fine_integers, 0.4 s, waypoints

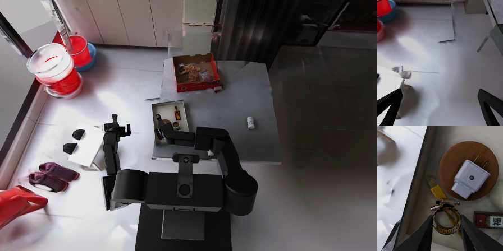R 418 152 49, 31 18 -93, 49 -87 -1, 34. L 432 408 100, 78 3 -62, 2 -100 -3, 99. Camera -160 -11 1255, 47 1 -88, 4 -100 1
41797,15245,4878,-28957,-7645,-5354,3405,43216,40770,9953,-28014,-71,-13509,9897

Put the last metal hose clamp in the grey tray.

41260,15359,4026,-29044,-7746,-5185,4930,43211,40757,9951,-28014,-71,-13511,9896
